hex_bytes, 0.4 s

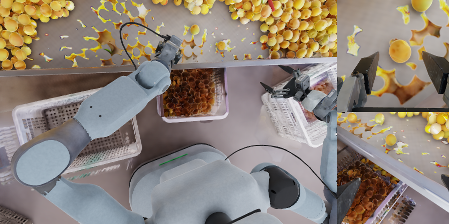R 521 787 143, -54 59 60, 73 -3 68, 101. L 146 858 259, 32 76 56, 87 0 -50, 55. Camera 1318, 15 99 -1, 99 -15 0

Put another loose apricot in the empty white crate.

8008008008008008000007A180B92880B7F2801818
